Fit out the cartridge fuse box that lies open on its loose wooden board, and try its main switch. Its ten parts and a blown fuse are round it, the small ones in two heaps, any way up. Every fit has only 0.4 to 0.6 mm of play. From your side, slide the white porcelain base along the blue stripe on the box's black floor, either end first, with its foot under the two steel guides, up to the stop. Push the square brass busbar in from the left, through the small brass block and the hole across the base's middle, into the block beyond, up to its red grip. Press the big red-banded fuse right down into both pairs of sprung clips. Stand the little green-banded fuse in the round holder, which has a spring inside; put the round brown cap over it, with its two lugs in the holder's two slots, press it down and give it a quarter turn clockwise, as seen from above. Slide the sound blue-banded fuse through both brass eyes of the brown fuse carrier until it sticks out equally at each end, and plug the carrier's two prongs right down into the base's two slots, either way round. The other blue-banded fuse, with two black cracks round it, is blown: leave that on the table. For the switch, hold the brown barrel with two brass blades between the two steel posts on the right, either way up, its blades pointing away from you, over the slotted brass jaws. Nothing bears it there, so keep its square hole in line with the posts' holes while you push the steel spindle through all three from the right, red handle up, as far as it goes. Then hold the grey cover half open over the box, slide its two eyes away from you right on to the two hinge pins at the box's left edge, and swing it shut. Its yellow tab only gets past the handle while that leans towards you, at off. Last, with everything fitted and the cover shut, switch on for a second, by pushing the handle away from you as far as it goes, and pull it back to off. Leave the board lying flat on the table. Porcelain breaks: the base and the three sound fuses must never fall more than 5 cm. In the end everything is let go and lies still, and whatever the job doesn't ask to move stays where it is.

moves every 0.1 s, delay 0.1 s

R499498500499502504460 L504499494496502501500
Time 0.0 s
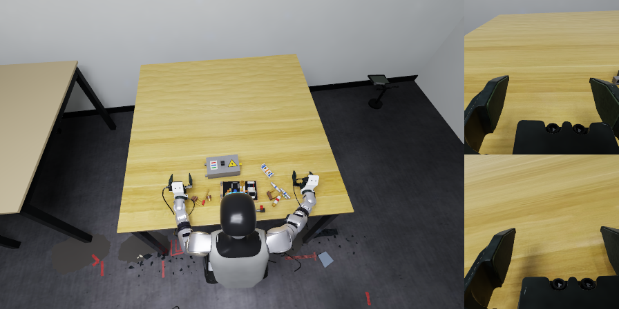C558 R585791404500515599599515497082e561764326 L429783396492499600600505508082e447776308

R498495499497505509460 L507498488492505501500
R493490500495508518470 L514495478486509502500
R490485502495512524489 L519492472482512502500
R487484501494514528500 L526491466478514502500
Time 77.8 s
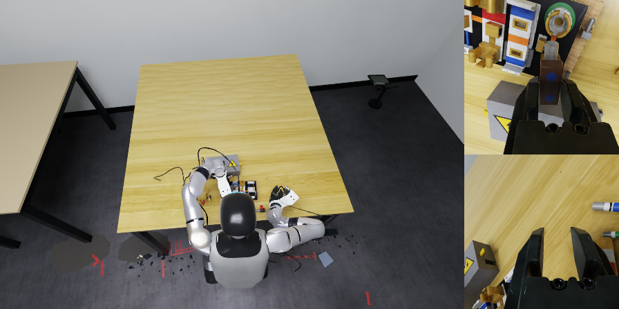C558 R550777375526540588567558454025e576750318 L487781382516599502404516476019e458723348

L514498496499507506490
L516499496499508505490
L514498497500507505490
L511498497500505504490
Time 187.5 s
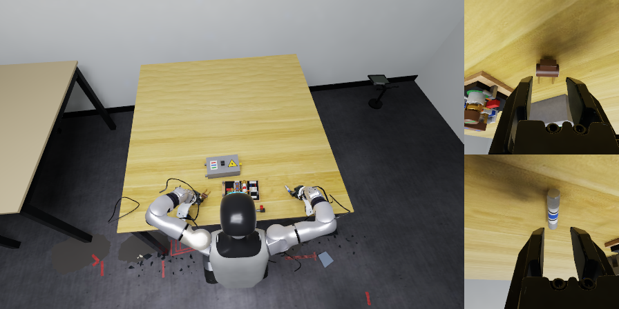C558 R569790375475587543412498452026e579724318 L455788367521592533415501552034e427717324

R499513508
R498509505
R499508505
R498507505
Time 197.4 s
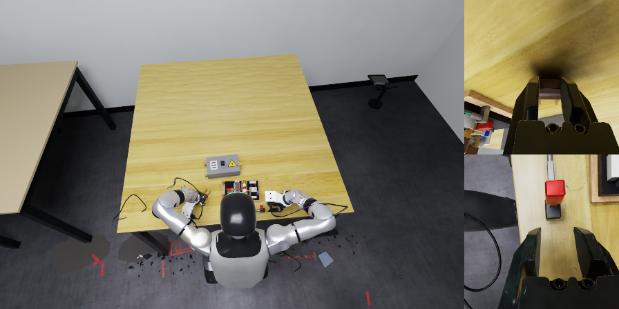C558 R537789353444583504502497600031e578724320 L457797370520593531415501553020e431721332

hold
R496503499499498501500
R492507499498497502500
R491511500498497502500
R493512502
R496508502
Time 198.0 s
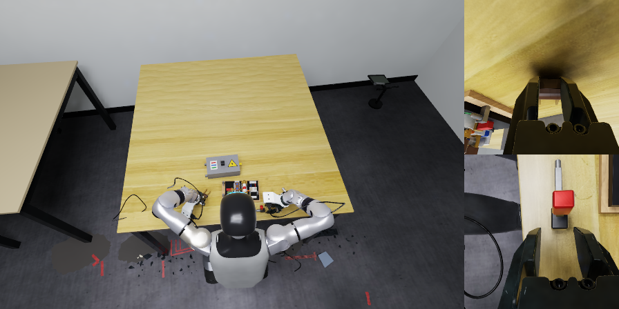C558 R534792351442582499498500600031e577725322 L457797370520593531415501553020e431721332

R496507502
R497508503
R496509502
R498508502
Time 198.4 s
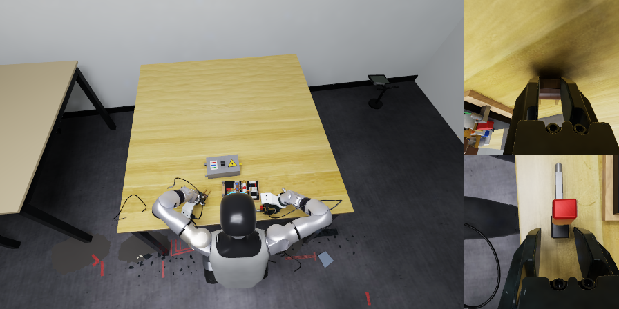C558 R532794351442581499498500600031e577727324 L457797370520593531415501553020e431721332

R498507502
R498507502
R499506502
R499505502
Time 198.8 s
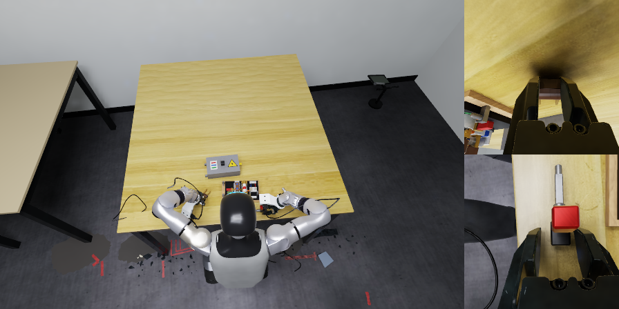C558 R531796352441581499499500600031e576728325 L457797370520593531415501553020e431721332

R500504502
R501503502
R502502501
R502502501
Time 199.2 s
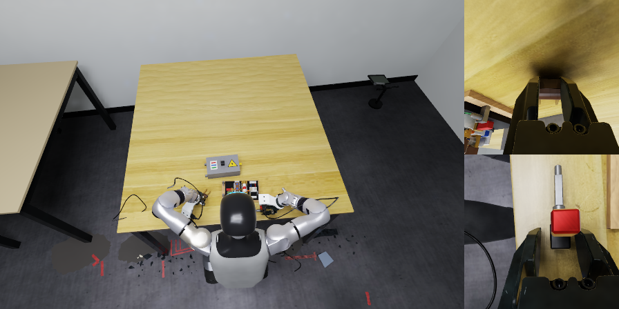C558 R530797352442581499499500600031e576729326 L457797370520593531415501553020e431721332

R501501501
R502501501501500499477
R501501501501500499477
R501501501501500500488
R501501501500500499491
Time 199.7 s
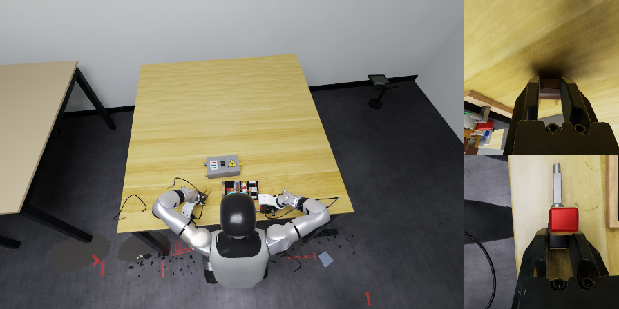C558 R530798352442581500499500600018e576729326 L457797370520593531415501553020e431721332

R500500500500500500491
R501500500500500500491
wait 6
R500494500 L500494499
R500488500 L500488499
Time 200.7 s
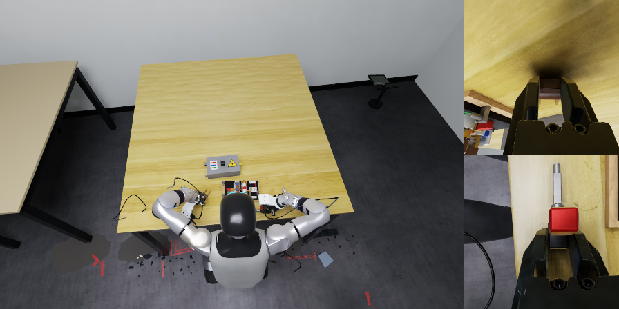C558 R531798352442581500499499600018e576728326 L457797370520593531415501552020e431721332

R504481504 L504481498503500500490
R507477509500499503490 L509478497505500500490
R516479519500500505490 L518477497509499499490
R522482526501500506490 L526477497510498499490
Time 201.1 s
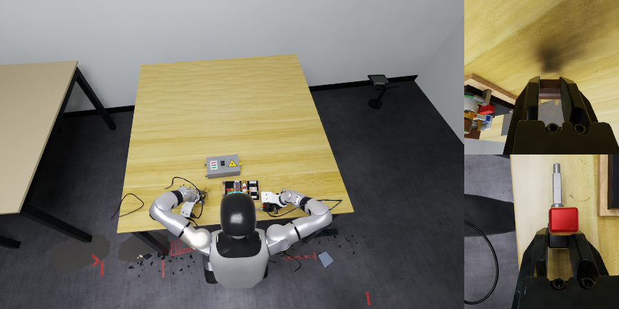C558 R534793353443582499499500600018e577726324 L458790371519591536414498551020e430718329

R526483531502500506490 L532477497511498498490
R517487522502500505490 L524483499508498498490
R515490522502501505490 L527485498508497497490
R515491523502501505490 L533484499509495497490
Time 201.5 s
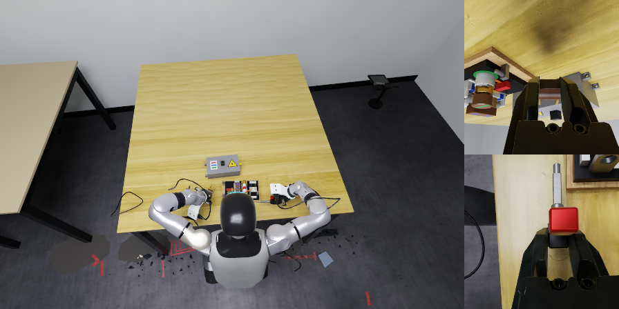C558 R543790361440580499499501600018e576728326 L466784370518586547412492548020e430717328

R518492529502501505490 L542482498510495495490
R515491523503502504490 L529487498507495496490
R508493519503502504490 L529488499506493496490
R502496515503501504490 L533488499505492496490
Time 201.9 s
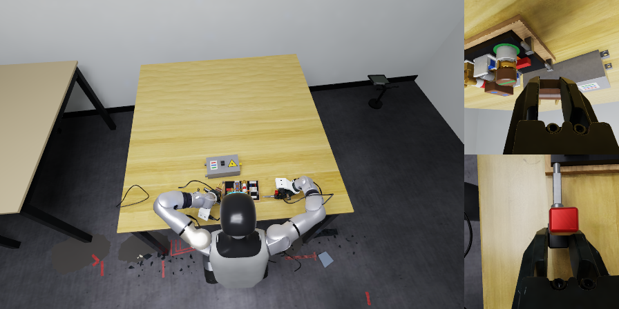C558 R548789367437578498499502600018e573732330 L477779370518580557410490542020e434717334

R498499516503501504490 L543486497505492495490
R499497513503501503490 L527489499504492496490
R494495510503501503490 L528490498502491496490
R490494507502501502490 L531491499501489497490
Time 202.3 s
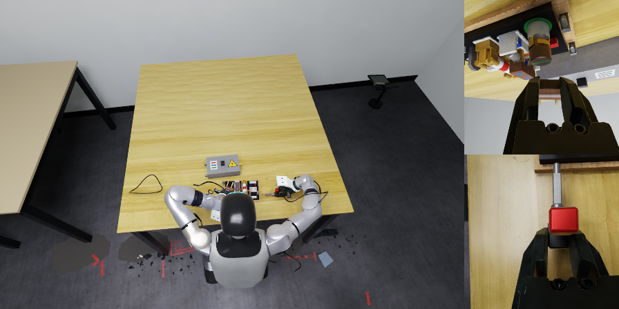C558 R548790371436577499499501600018e571735333 L489776370515577563406491534020e444718341

R485495505 L541491497499489496490
R488495504 L525492502500490497490
R495496502 L525494503498489498490
R498496503 L531496502496488499490
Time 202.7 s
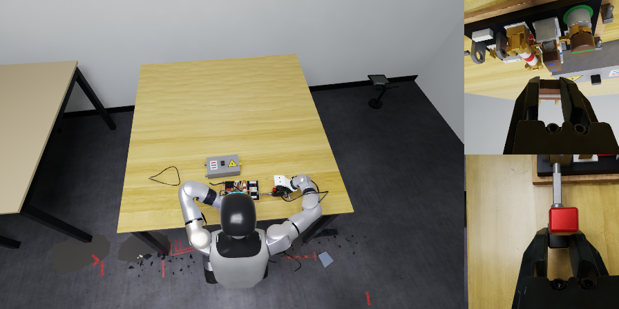C558 R545790371435576499500501600018e571735333 L500774368511577563403493525020e456720347

R498495504 L541496500494486499490
R498495505 L527495502496488499490
R498495504 L523500502494489501490e532494496
R499496503 L520503503493490502490e531494494
